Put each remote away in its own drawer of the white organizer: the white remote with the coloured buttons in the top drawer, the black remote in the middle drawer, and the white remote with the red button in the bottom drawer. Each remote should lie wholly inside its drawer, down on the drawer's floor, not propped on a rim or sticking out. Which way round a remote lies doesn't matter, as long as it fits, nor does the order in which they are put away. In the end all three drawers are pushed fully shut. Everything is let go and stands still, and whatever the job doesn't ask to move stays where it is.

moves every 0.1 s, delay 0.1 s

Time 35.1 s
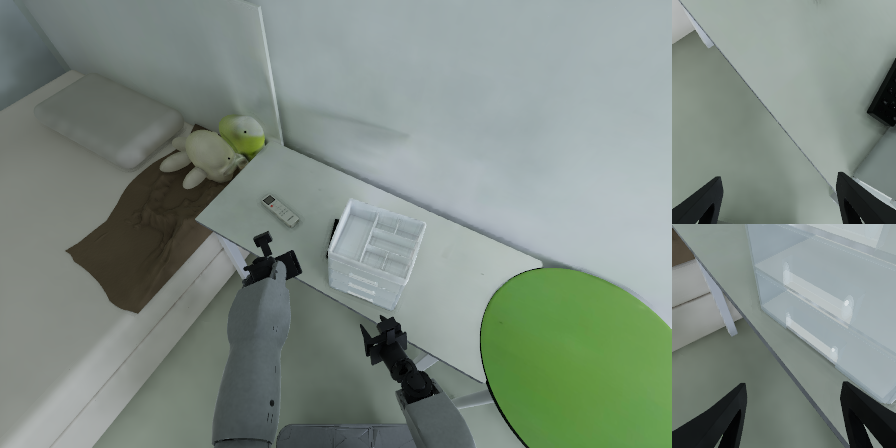C558 R527728315463542583592504540058e568648180 L465720351502589546592480535072e472651220 E500558

Re507502502 L479511521489491498500
Re507502502 L482512517490492497500e493495538
R502501500 L494506518493495497500e487495531
R502501500 L492507515494496498500
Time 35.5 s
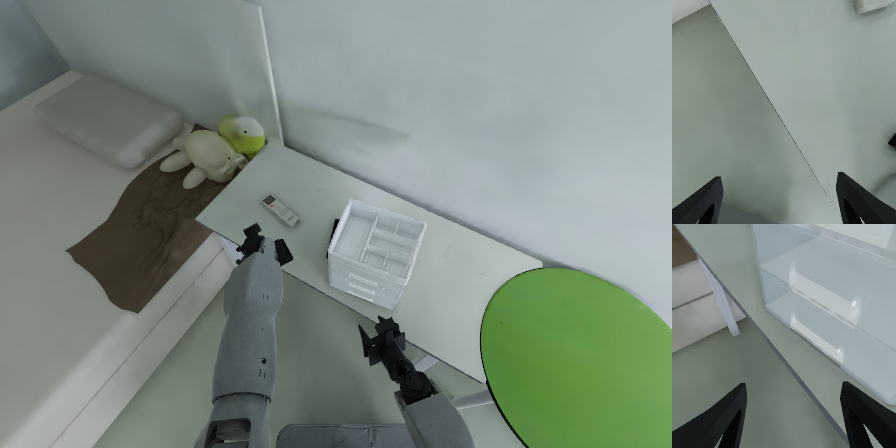C558 R526728315462542583592504540058e570648180 L459723359501594534586482547072e471649235 E500558

L483510509494495500500
L488507509495496499500
L495506507496497498500e486497516
L498504504497498499500e483499509
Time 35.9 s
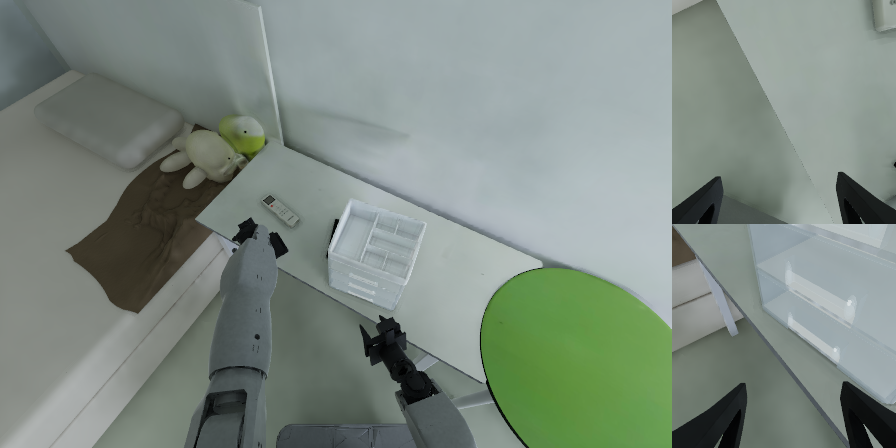C558 R527728315462542583592504540058e570648180 L455726362500596527583485554072e469647243 E500558

L493503504498499500500
L486505503497497501500
L491505504497497500500
L496504506497498499500e490497512
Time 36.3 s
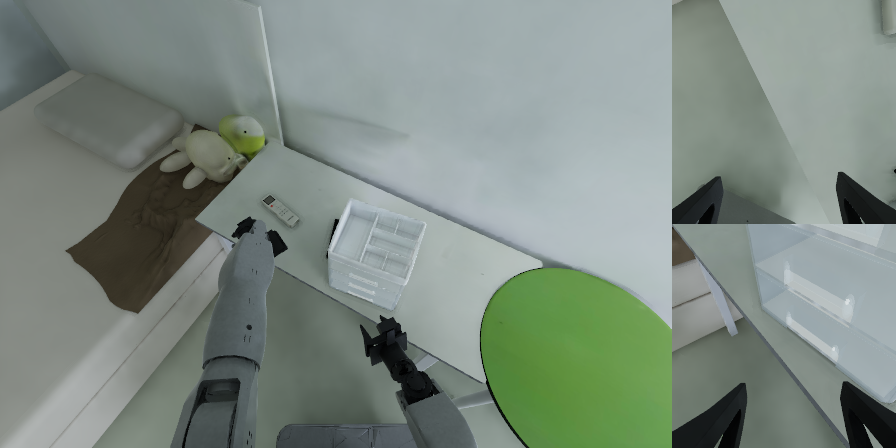C558 R527728315462542583592504540058e570648180 L453727364500597524581486556072e465646247 E500558

L498503505e487498509
L495502502
L492502499
L496503498
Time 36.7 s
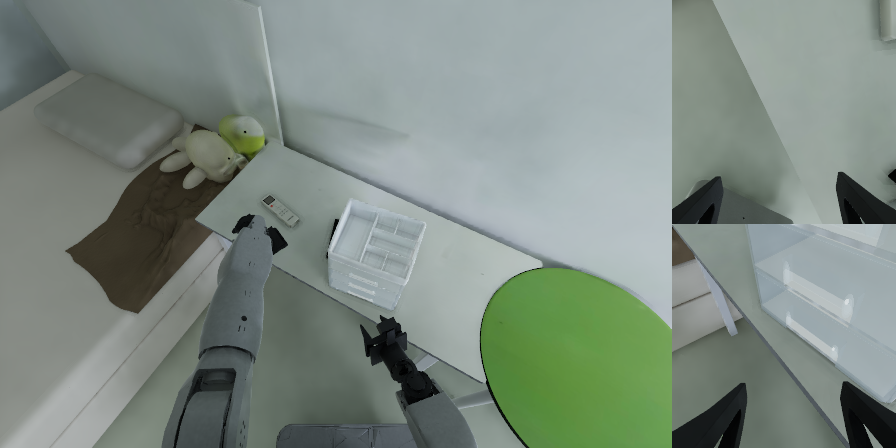C558 R527728315462542583592504540058e570648180 L453727366501597522581486558072e462645250 E500558

L500503499
L500503499
L500503498
L500502499
